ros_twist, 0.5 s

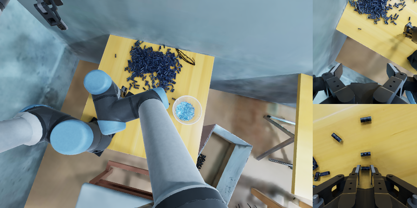R 199 220 26, 0 0 -100, -100 0 0, 17. L 311 430 340, 0 2 -100, -66 -75 -1, 85. Camera 167 -12 719, 17 12 -98, 54 -84 -1

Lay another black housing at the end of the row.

right_twist: {linear: {x: 0.003, y: -0.001, z: 0.022}, angular: {x: 0.01, y: 0.00, z: -0.07}}
right_gripper: {position: 0.028}
left_twist: {linear: {x: 0.000, y: 0.000, z: 0.000}, angular: {x: 0.00, y: 0.00, z: 0.00}}
left_gripper: {position: 0.085}
